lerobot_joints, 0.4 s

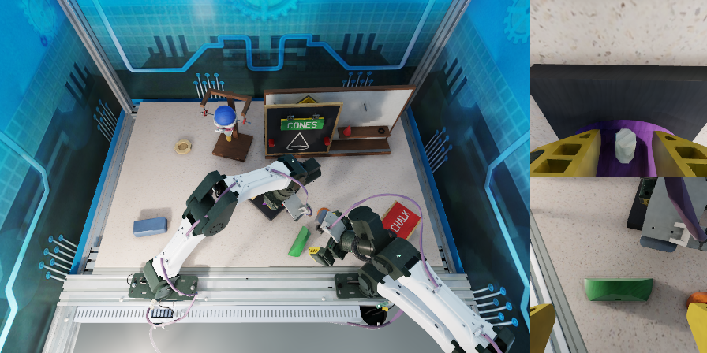R joints 35 21 20 -43 -17 -17, 121 -157 122, 37 65 -66, 87 -49 0, 92. L joints -53 134 111 -69 -15 79, 282 -37 42, 19 19 -96, -70 71 0, 36. Camera -158 -4 961, 50 0 -87, -1 -100 -1
{"right_j1.pos": 35.4, "right_j2.pos": 20.8, "right_j3.pos": 20.5, "right_j4.pos": -43.2, "right_j5.pos": -17.4, "right_j6.pos": -16.9, "right_grip.pos": 99, "left_j1.pos": -53.3, "left_j2.pos": 134.4, "left_j3.pos": 110.9, "left_j4.pos": -69.1, "left_j5.pos": -14.9, "left_j6.pos": 78.8, "left_grip.pos": 38}

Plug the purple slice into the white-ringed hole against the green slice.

{"right_j1.pos": 35.4, "right_j2.pos": 20.9, "right_j3.pos": 20.5, "right_j4.pos": -43.2, "right_j5.pos": -17.4, "right_j6.pos": -16.9, "right_grip.pos": 100, "left_j1.pos": -53.2, "left_j2.pos": 133.9, "left_j3.pos": 109.8, "left_j4.pos": -68.1, "left_j5.pos": -14.7, "left_j6.pos": 79.4, "left_grip.pos": 30}
